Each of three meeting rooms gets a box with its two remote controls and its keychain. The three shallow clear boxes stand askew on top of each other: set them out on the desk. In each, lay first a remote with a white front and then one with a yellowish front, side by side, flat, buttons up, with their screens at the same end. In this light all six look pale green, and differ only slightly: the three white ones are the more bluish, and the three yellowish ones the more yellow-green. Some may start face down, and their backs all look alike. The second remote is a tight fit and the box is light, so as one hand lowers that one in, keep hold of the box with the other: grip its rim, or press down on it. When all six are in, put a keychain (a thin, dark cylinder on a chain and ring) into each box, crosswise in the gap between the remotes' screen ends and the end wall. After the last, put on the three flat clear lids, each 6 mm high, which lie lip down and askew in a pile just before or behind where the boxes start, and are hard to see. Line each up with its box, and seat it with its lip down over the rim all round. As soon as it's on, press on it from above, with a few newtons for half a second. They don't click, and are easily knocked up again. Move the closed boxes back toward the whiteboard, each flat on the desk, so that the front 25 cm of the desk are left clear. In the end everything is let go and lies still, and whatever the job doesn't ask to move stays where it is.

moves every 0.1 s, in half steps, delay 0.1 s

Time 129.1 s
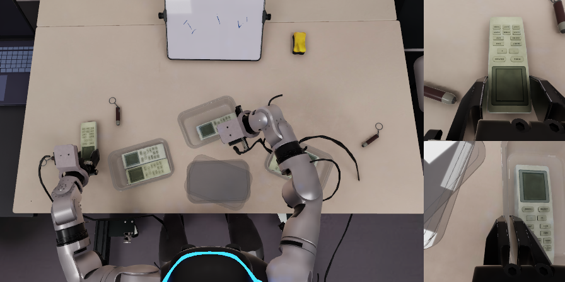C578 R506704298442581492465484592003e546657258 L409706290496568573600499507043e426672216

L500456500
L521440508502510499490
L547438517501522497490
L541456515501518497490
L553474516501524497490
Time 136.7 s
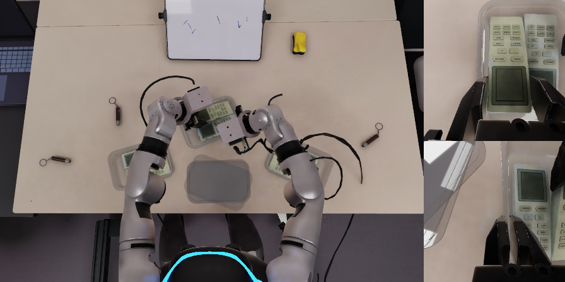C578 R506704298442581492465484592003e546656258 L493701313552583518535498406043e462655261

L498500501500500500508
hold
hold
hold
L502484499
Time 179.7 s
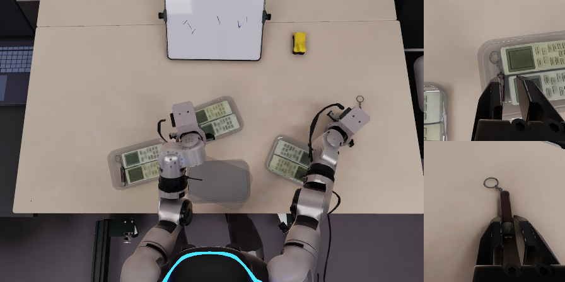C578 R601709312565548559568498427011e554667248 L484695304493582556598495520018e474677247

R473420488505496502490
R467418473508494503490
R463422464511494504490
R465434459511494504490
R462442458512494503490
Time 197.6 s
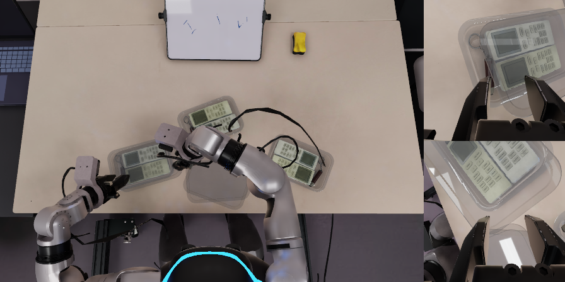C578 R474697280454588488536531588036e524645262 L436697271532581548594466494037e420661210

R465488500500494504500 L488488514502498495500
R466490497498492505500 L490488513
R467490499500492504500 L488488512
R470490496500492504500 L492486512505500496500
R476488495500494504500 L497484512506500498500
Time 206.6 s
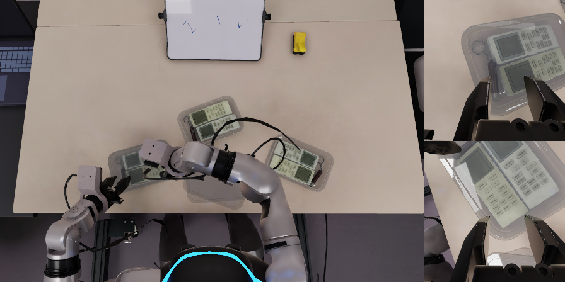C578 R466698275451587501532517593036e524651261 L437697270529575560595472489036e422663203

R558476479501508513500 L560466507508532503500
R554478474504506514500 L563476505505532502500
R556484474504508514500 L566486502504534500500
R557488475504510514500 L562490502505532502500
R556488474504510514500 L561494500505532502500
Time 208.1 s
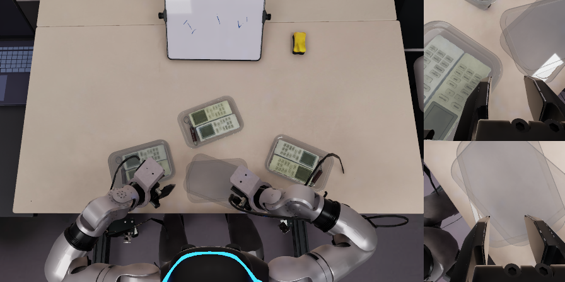C578 R513701259448582522560518578036e572658233 L470698267550580533571483432036e421661221

R521488498509508505500 L532500499504518498500
R528494494507508501500 L533500501504518498500
R517490499508506503500e516470471 L528498499504514498500
R515490500506506504500e512472477 L526496500504512498500
R511492500504506505500 L522494501506512498500
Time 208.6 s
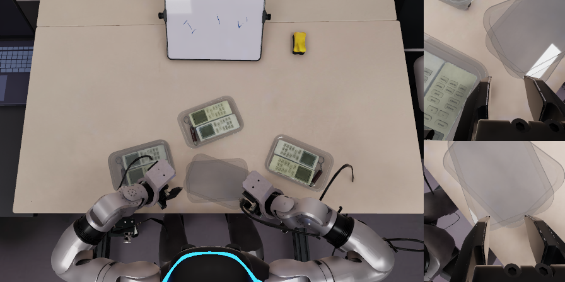C578 R519700258449582527565516575036e576653225 L475700266552581527564484425036e423664225

R509492500503504503500 L521492504505512496500
R510492502505504502500 L521492504505510496500
R511494500505504502500 L524490505505510496500
R509494500505504502500 L519490505505508496500
R502492504 L513490505505506496500
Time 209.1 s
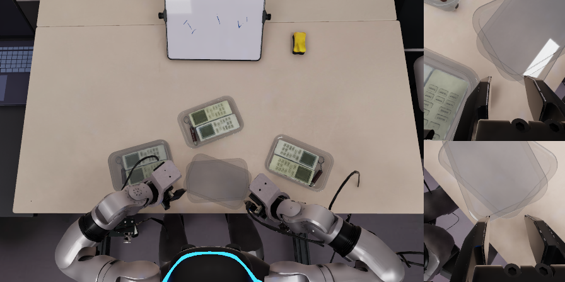C578 R523701256450581529568516572036e577650220 L477702265552582524560484422036e424665227

R498492505 L511488506505504496500
R497494503 L511486506505504496500
R499496503 L511486506504504494500
R499496503 L512486508506504493500
L511488506505502496500
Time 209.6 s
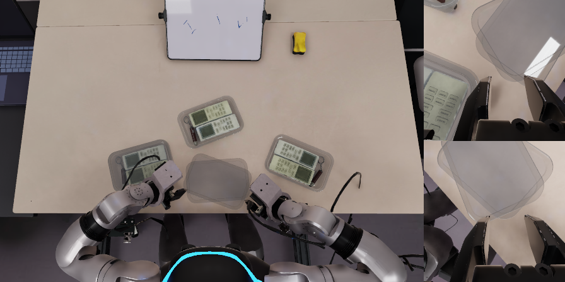C578 R523700257450580531568515572036e578649219 L478701265553582523559484421036e424665227

L504492505
L503496501
hold
hold
hold
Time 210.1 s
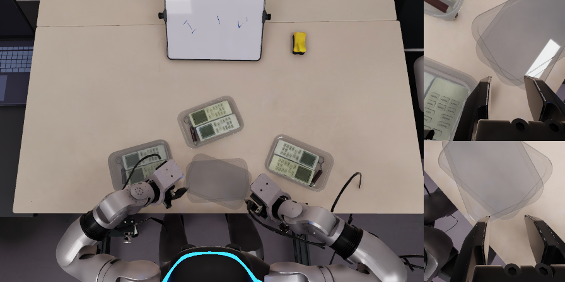C578 R523700257449580532568515572036e577649219 L478700266554581525558486420036e424665228

hold
Re498530494
Re492558491
Re484578489
R507500501e481568495
R506502499
hold
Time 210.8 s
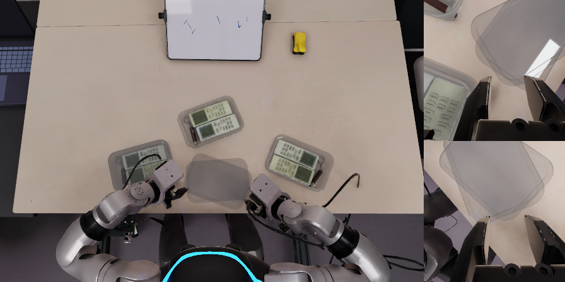C578 R522699257449580532567514573036e576659218 L479700266554581524558485420036e424665228

hold
R497500497
hold
hold
hold
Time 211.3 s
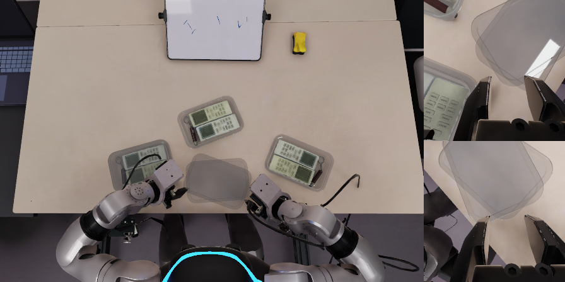C578 R523700257449580532568514572036e575661218 L478700266554581524558485420036e424665228

hold
hold
hold
R498508501 L502506499500490500500
R498516501498498501500 L502512499500480500500
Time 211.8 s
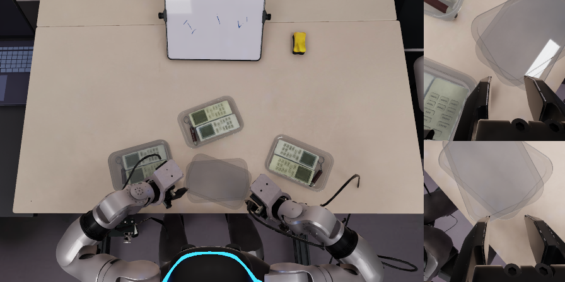C578 R522700257449580531568515572036e575662217 L479700266553581525559486420036e424665228

R498524501 L505516496499474498500
R500526500499496498500 L501518497500472500500
R500528500e500500496 L503522497500482500500
R501530502e501500493 L501528497498492501500
R501530502 L499530498
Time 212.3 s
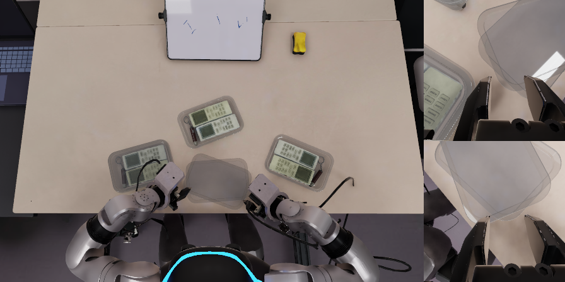C578 R522704257448580530566516573036e574664217 L479704266549580534571485431036e426670225

R499528503 L498532496
R498522501 L498524496
R497514499 L503518497
R495512498 L508512494
R492510497 L514508492
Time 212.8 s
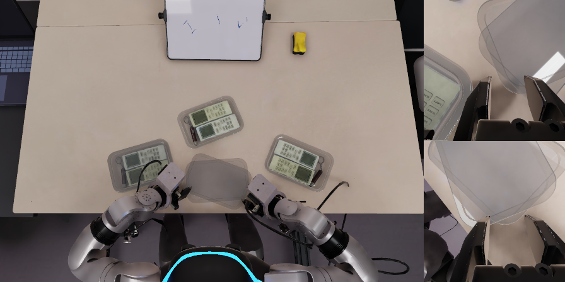C578 R521708258446579531566516574036e573665216 L480708266549580534571486431036e427672224

R491510495 L513506490
R491510493494500496500 L516506487492502497500
R488510492495500498500 L519506483487504490500
R484508494494500501500e496504515 L524504481484506487500
R487508490494498501500e500500509 L525504478486506487500
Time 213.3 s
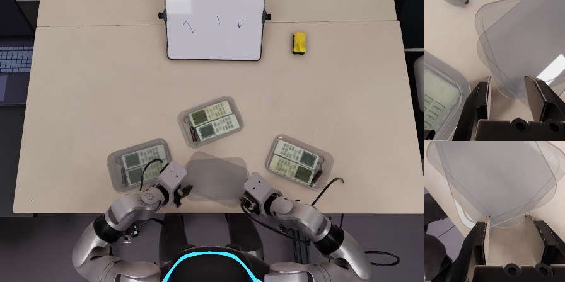C578 R519708259448579532567514573036e572667218 L480708268547580536573487433037e429673225

R500500500500500500500 L500500500500500500500
L500500500500500500500
hold
hold
L503502497
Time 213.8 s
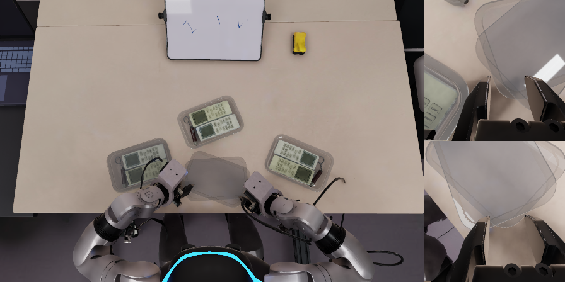C578 R520707259448579532568515572036e572666218 L481708268548580535573485434037e429674225

R498504496 L508502492497502497500
R495504493497498499500 L512502486496504495500
R495504493 L512502486496504495500
R493506490 L516502482493506494500
R491508489494496501500 L519502479492508492500
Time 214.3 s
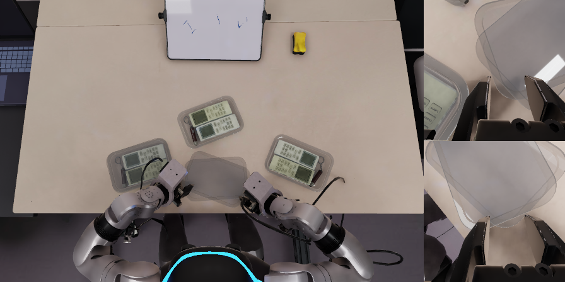C578 R519708259449580532567514573036e572666219 L481708268548580535574485434037e429674225

R490508487494496501500 L521502473490508491500
R488508488494496501500 L523502473489508490500
R490508487494498502500 L525502472489508490500
R490508487493498503500 L523502473489510490500
R490508487493498503500 L523502473492510491500
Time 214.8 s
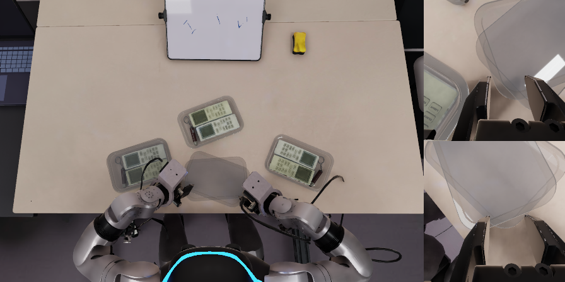C578 R519707259449580532567513573036e572666220 L480708268548581535574485434037e429674225

R490508487493498503500 L523502473491510489500
R490508487494498502500 L524502474491508489500
R490508487494498502500 L524502474489508490500
R490508487494498502500 L523502473490510491500
R490508487494498502500 L523502473490510491500
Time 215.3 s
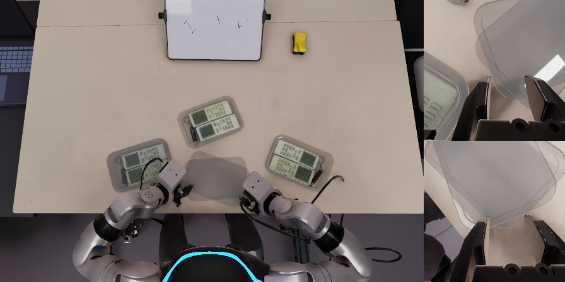C578 R519708259449580532567513573036e572666220 L480708268548580535574485434037e429674225

R490508487494498502500 L523502473490510491500
R492508486493498503500 L524502474492510491500
R490508487493498503500 L524502474492508491500
R490508487493498503500 L524502474492508491500
R492508486494498502500 L524502474492508491500
R492508486494498502500 L524502474490510491500
R492508486494498502500 L524502474489510490500
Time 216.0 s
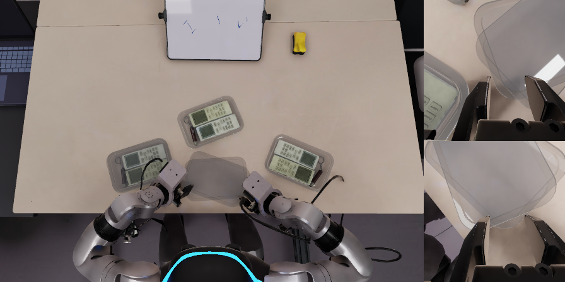C578 R519708259449580532567513573036e572666220 L480708268548581535574485434037e429674225

R489508485493498503500 L523502473489510490500
R490508487493498503500 L524502474491508489500
R492508486494498502500 L524502474491508489500
R492506486493498503500 L524498474487508486500
R490502487493498505500 L524494474485510485500
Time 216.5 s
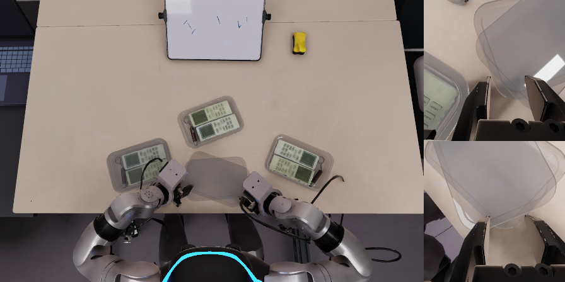C578 R519708259449580532567513573036e572666220 L480708268548581535574484434037e429673225

R492498486492498506500 L524488474484510483500
R492492486492498506500 L524484474486510482500
R490480487491498504500 L525472478489510485500
R487470490495498504500 L524464485494508487500
R489454496497500508500 L523454488497512493500
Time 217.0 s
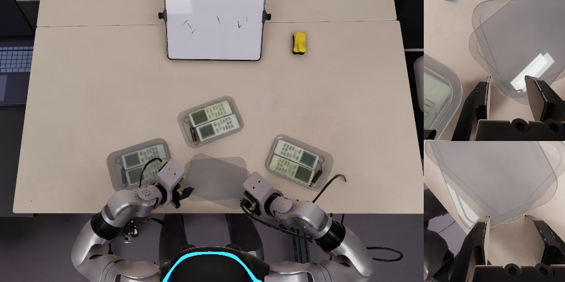C578 R520707258451582528567515573036e573665220 L481705266552580529571477434037e428672227

R492442501500502511500 L526450489498516494500
R510444509499510513500 L542456491498526496500
R523452512499518513500e520452476 L555470491497530497500e515472559
R539464520498524516500e518458462 L571486493495532498500e529476568
R548468529500526515500 L576496495491532500500
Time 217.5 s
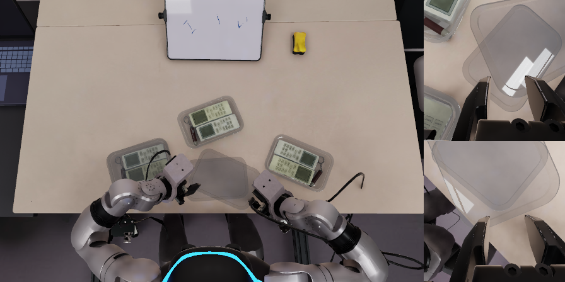C578 R526700257453583528572518567036e576658218 L488695268556579525561481423037e431668237

R556474539503530516500 L582504497489528500500
R560474544505532515500 L582508497490528502500
R558476544503534516500 L580508498490526502500
R557476541501538517500 L581504500491526500500
R556476539501538517500 L581502502489522500500e566476546
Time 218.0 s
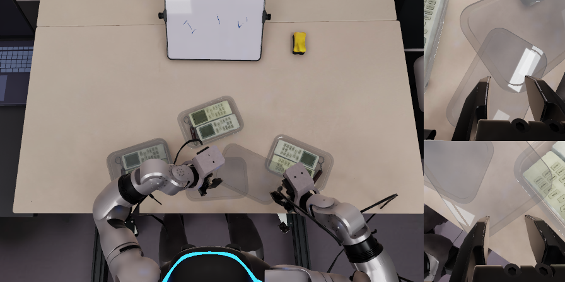C578 R542699261457583535586525545036e577654211 L504695271556582513547482414037e443665251

R557478536499538518500 L583500505489518500500e568470542
R556478534499534518500 L585498509489512500500
R557480532496530517500 L586498508487508499500
R557482530496526515500 L585494511487500499500
R554484529497524512500 L584490512486496497500
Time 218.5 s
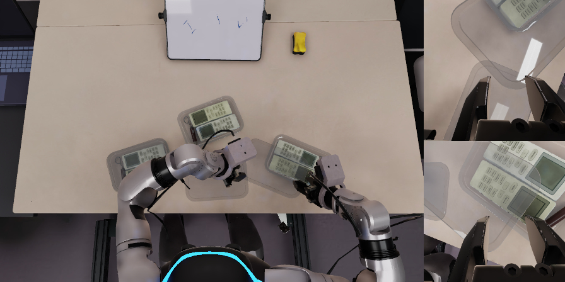C578 R558698267464583542593531518037e578652210 L520696274553585503539478411037e458660259

R533486521498516512500 L563490503489496496500
R523488518500512509500 L553490507491494495500
R522488516500510509500 L553488506491494495500
R525488517499510507500 L556486504493496494500
R518490516500508509500 L547488503494494496500
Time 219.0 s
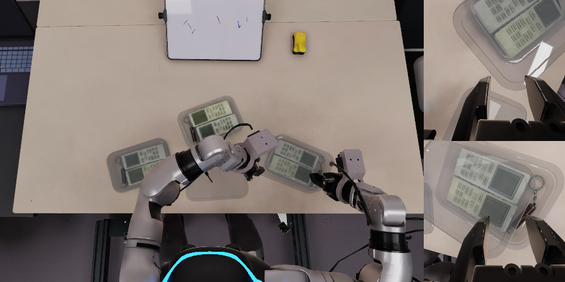C578 R568697270469585543594533504037e578649213 L530696277551586500545473415037e471656260

R506490513501504508500 L535490500496498495500
R503492512501502508500 L532490499498500494500
R503490512503500507500e500484509 L532490497498502494500
R506490515503500507500e500484511 L533490496498502494500
R504490514503500507500 L532492497
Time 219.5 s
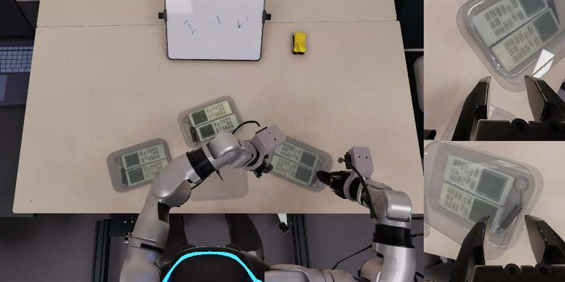C578 R573697270470586541594534499037e578647215 L535696278550586499548471417037e477653260

R504492514503500507500 L530492500
R506490513503500507500 L532492499498504496500
R499490513505500507500 L527490497498504494500
R494490511505500507500 L520492496498502494500
R488488514507498506500 L517490493499504494500
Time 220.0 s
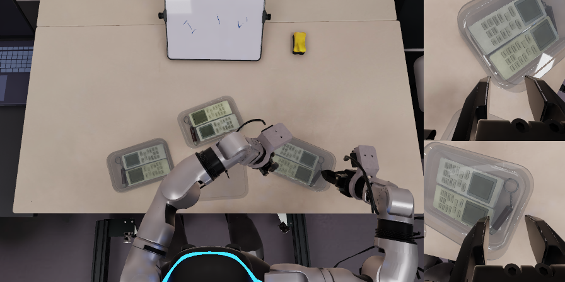C578 R576698271470586540594534497037e578646217 L538696279550586498549470418037e482650259

R488488514507498506500 L515490494502504495500
R488488512507498506500 L514490492502504495500
R488488512507498506500 L516490491502504495500
R490488511507498506500 L516492491498504494500
R489490509505498507500 L514492492498504494500
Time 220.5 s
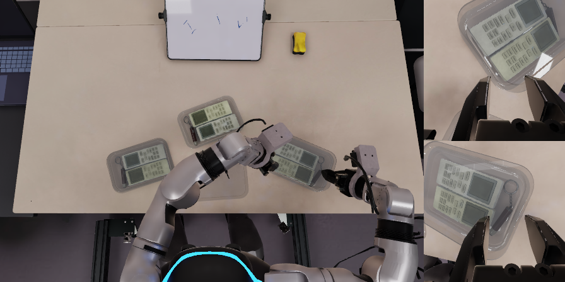C578 R576698271470586541594534497037e578646217 L538696279550587499549471418037e482650259

R488490507505498507500 L512492493498504494500
R488492507503498507500 L511494491
R488492507503498507500 L511494491
R487492506502498506500 L511494491
R487494501502498506500 L513494490
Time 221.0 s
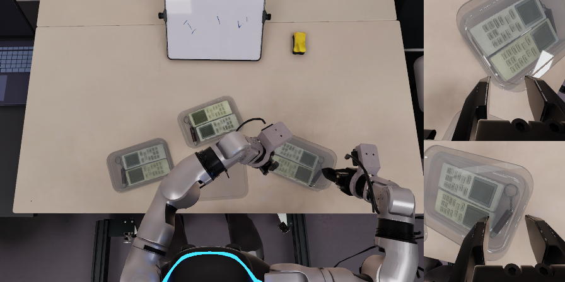C578 R576697272470586542594534497037e578646217 L538696279551586498549470418037e482650259

R487496501502498506500 L513494490
R486494504502498506500 L511496491
R487494506502496506500 L511496491
R487494506502496506500 L511494491
R486494504502496506500 L511494491
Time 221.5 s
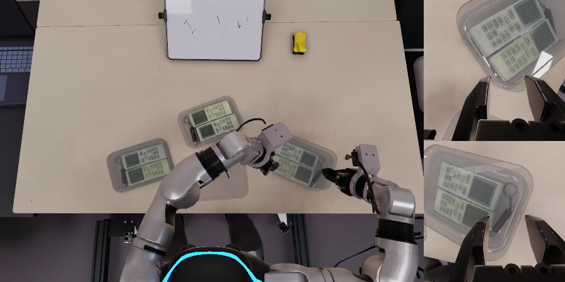C578 R576697272471586542594534497037e578645217 L538696279551586498548470418037e482650259

R488494503502498506500 L511494491
R486494504502498506500 L511494491
R485496506503496507500 L509506492498502496500
R483498507503494507500 L509516490500500496500
R485504506502494506500 L509520492
R486512504502496506500 L511516491
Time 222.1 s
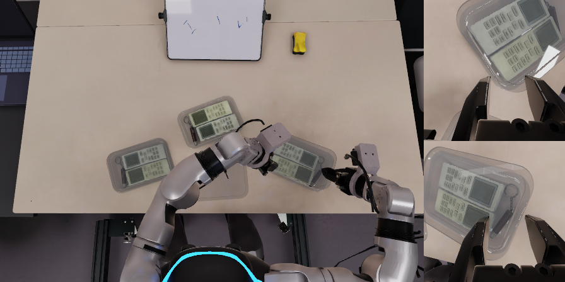C578 R576697272470586542594534498037e578646218 L538698279550586499550470419037e481651259

R488512503501498506500 L513508494
R490508502501498506500 L514504492
R487504495 L511498484
R484500489 L508496479
R481496486502498506500 L506494473498504496500
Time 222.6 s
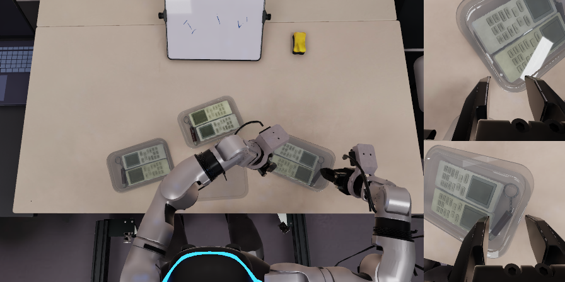C578 R575700272469586541594534498037e578647218 L538700279551586500550471418037e481653258

R479490492504498505500 L504492474
R482488499504496505500 L506492478
R484490503504496505500 L508492483496504495500
R486494504504498505500 L511494484496504495500
R488496503504498505500 L512498486496504495500
